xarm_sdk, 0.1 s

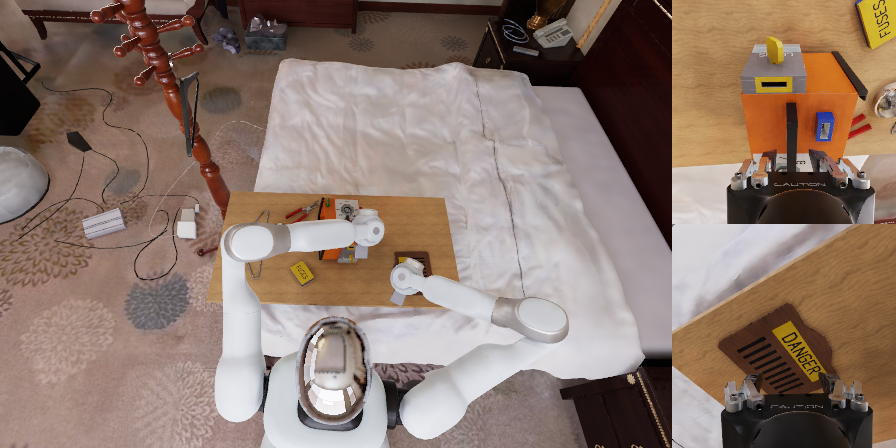R 475 -259 207, 45 -22 -86, 44 90 0, 69. L 604 -11 315, 55 19 -81, -15 98 13, 42. Camera -92 1 1411, 54 3 -84, 8 -100 2
right.set_servo_cartesian([474.7, -258.7, 206.6, 179.9, 30.1, 154.2])
right.set_gripper_position(583)
left.set_servo_cartesian([604.1, -10.6, 315.2, 170.9, 34.7, -176.7])
left.set_gripper_position(350)

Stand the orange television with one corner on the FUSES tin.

right.set_servo_cartesian([474.7, -258.6, 206.6, 180.0, 30.1, 154.2])
right.set_gripper_position(590)
left.set_servo_cartesian([603.1, -10.6, 305.5, 171.2, 34.4, -176.7])
left.set_gripper_position(355)
